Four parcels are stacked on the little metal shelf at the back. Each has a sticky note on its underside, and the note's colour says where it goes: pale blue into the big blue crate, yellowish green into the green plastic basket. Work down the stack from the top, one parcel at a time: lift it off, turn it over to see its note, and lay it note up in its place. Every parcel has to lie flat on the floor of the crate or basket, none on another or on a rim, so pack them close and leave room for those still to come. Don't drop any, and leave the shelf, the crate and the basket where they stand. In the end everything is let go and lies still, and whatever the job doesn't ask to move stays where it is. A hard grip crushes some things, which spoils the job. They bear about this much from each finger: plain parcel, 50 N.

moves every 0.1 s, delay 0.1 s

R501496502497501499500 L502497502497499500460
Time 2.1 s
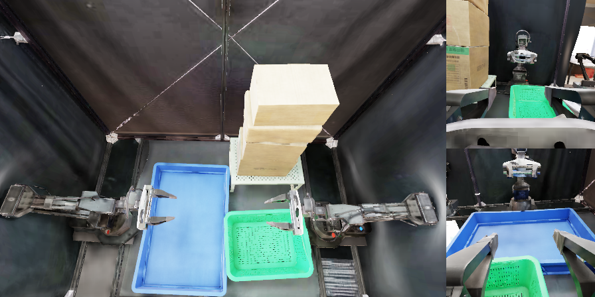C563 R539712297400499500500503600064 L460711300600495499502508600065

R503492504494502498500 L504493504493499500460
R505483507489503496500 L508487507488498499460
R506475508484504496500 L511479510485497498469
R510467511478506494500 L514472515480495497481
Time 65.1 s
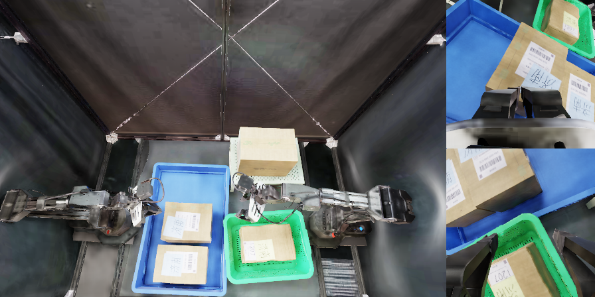C563 R518724304439579494537535586064 L443735302571570499467535588000

R563468520475520497500 L528493524476477500500
R563469519475521497500 L529494525476478500500
R560475517476521497500 L529496526476478500500
R557479515477520498500 L529497528475478500500
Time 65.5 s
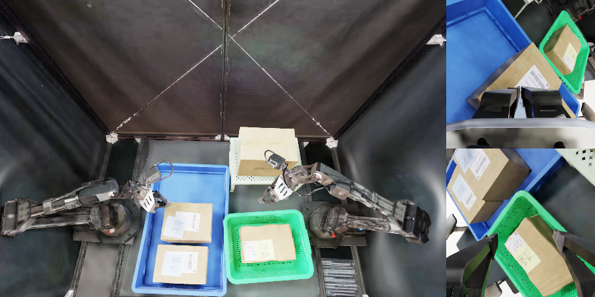C563 R540711312438577487557556559064 L452732309572570497446558561000

R550486512478519498500 L528498529475479499500
R546490511478518498500 L528498530475479498500
R541496510478516499500 L527499531475479498500
R538499511478515500500 L527499532475480498500
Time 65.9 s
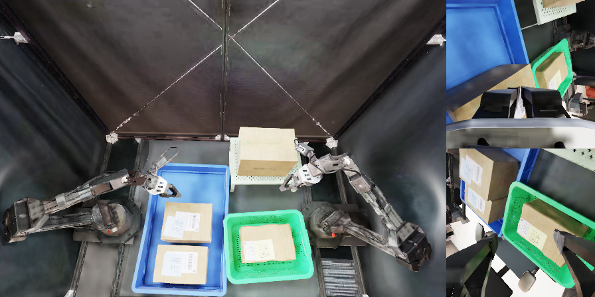C563 R558705318435574484569567527064 L461730316574567493436573524000

R536503511477515501500 L527499533474480498500
R536506511475515501500 L526500533474480497500
R535510512472516504500 L526501533474481497500
R534513515470517506500 L526501534474481497500
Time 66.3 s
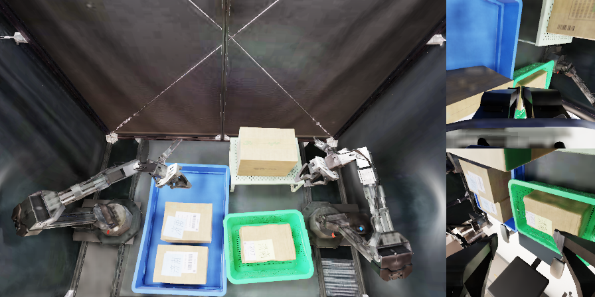C563 R572706323430569479571570492064 L471728325579561490438577483000

R530515519469517509500 L525501534473481497500
R527515521469518510500 L525501534473482497500
R521515524469518511500 L524502534474482496500
R517517526469519511500 L524502534474482496500
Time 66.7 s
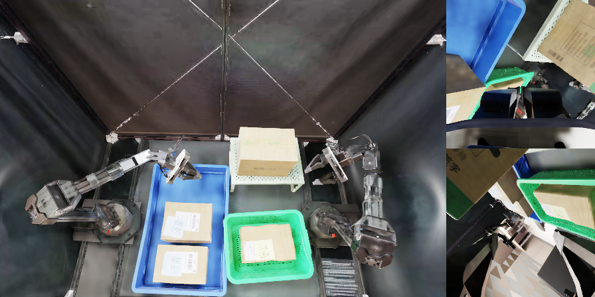C563 R584713331418552476555564447064 L482727336584553488451564440000

R511518530470519511500 L524502534474482496500
R507519532470519511500 L525502535473482496500
R503519535470520511500 L525502535473482495500
R499519535471520511500 L525503533473482495500
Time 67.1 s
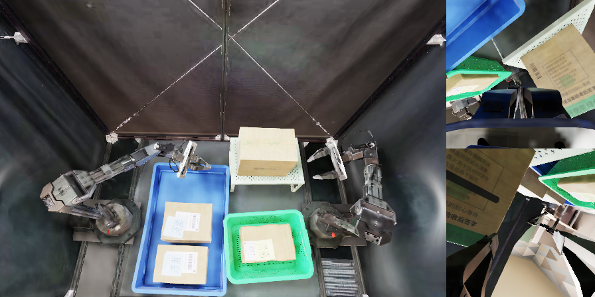C563 R588719343407533483531543415064 L491727346589544490470540413000

R496516532473518510500 L523504529475484495500
R495514529475516510500 L520505525477486496500
R493511523479514509500 L518505521480488496500
R492508519482512508500 L516504517483490496500
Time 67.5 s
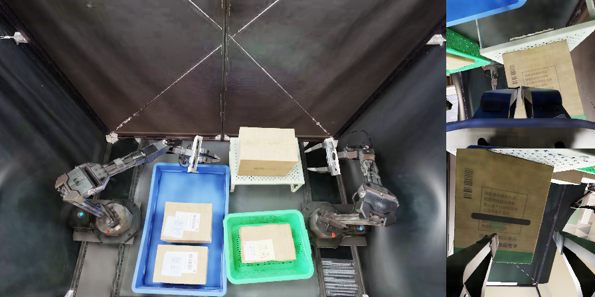C563 R587725354402521497507517402064 L499727354593537494488513402000

R490506513486509507500 L516504513487492497500
R487505509488506506500 L516505509490494498500
R487503504492503505500 L513504505494496499500
R489501500495500503500 L509503502497498500500
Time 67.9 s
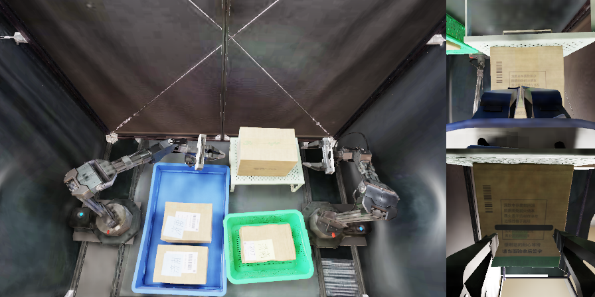C563 R584727359401515505496503400064 L505728357594533497497500400000

R493500498498499502500 L504502502
R495500497 L501502501
R497500497 L500502501
R497499497 L500502501
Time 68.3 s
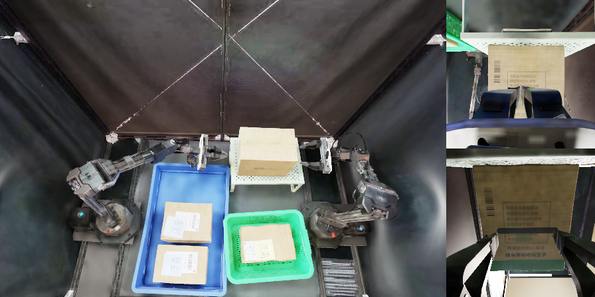C563 R583727359401515505495502400064 L506728358594533497497499400000

R497499497498499502500 L500502501
R497499497 L500502501
R498499497 L500503501
R499500498 L500502501
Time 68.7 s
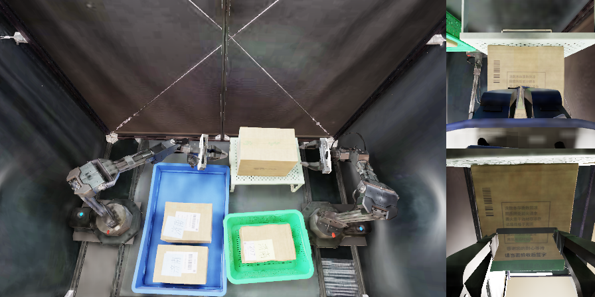C563 R582727359401514504496501400064 L506728358594533497498499400000

hold
hold
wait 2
R490500500 L510500500
R481500500500499500500 L518500500
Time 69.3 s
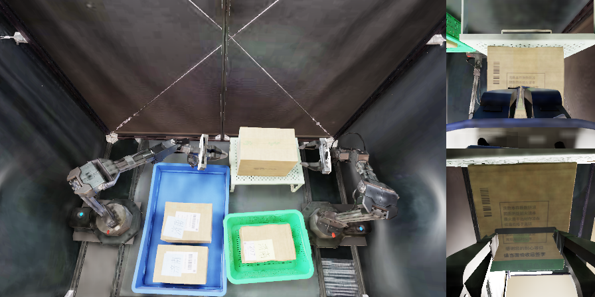C563 R582727359401513504496501400064 L506729358594533498498499400000

R478500499 L521500497500499500500
R484500499 L516500497
R488500500 L513499498
R490499501 L512499500
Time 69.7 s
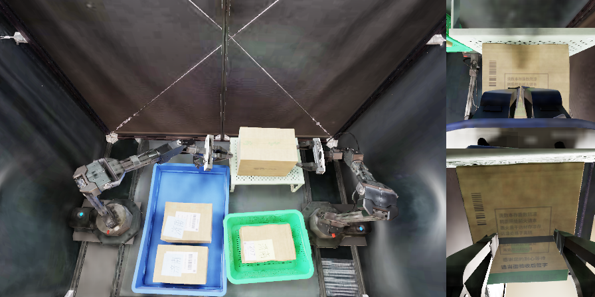C563 R575728358401513502498500400064 L512729358594534499499499400000

R490499500 L511499499
R492499500 L508499499
R494499499501499500500 L506498496
R496499498 L505498494500502499500
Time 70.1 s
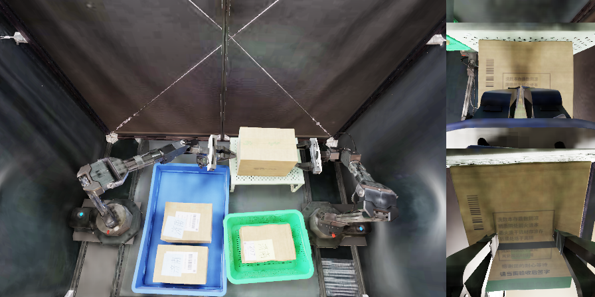C563 R572727358401513502498500400064 L516729358594533499499499400000

R496499498501498500500 L505498492
R496500497 L505496492
R496500498 L503497494
R496500498 L503497494
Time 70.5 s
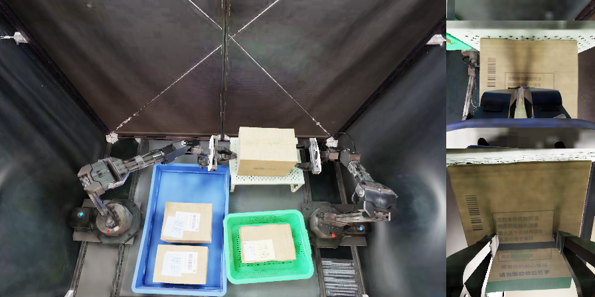C563 R571727358401513502498500400064 L517729357594533498498499400000

R496500498 L503497494
R496500498 L503497494
R496500498 L503497494
R496500498 L503497493
R496500497 L503497493
R496500497 L503497493
R496500497 L503497493
R496500497 L503497493
R496499498 L503497493
R496499498 L503497493
R496500497 L503497493
R495491495503497500500 L508488488502503498500
R494482493505497501500 L512479484504503497500
R499472492512497502500 L516470483511504494500
R504467491518496503500 L520463480516504491500
R505470490521496504500 L521461478520505489500
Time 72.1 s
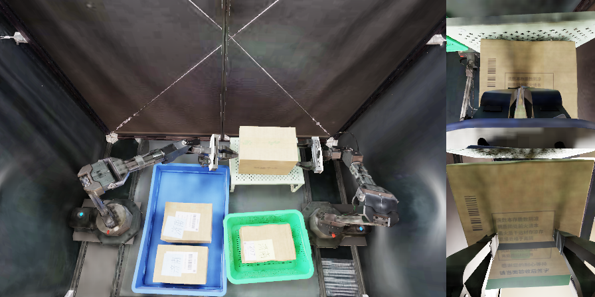C563 R573721358401511504497510401064 L519726358595531501498509400000

R505474490522495504500 L520461478520506488500
R503477491522495504500 L517465477520507489500
R502479492522496504500 L516467477520507489500
R499481492522496504500 L514471476520507489500
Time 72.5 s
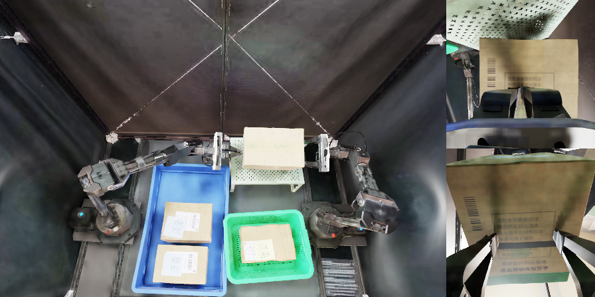C563 R576714357400506505497532405064 L522720357597523504497532405000

R498482492522496503500 L512473475520508489500
R496483491522495503500 L509475473520509490500
R493484491523494503500 L507479471520509491500
R490485490523494504500 L504482470520509491500
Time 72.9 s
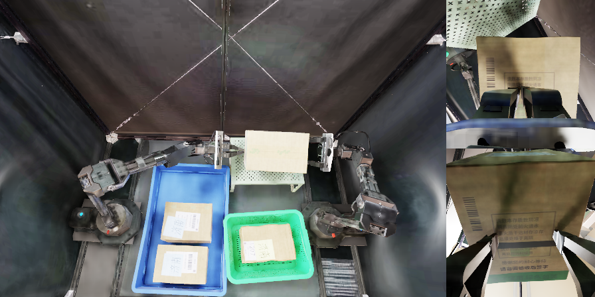C563 R577709355400501504497557418064 L523713357599511504497558418000

R486486488523493504500 L500485469520510492500
R482486487523493504500 L496487468520511493500
R480486487523492505500 L493489469520511494500
R477487487523492505500 L491490468521511494500
